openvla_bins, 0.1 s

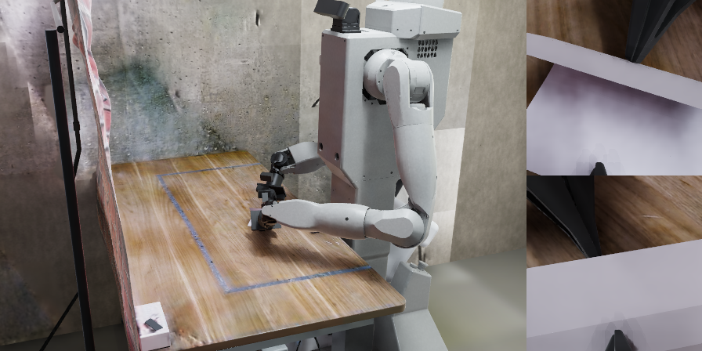R 8 125 2090, -28 83 -48, -93 -12 34, 0. L -2 172 2034, -13 25 96, 99 -4 14, 0. Camera 873, 0 -94 -34

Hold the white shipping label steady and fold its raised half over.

128 130 128 128 128 128 0 128 128 128 128 128 128 0
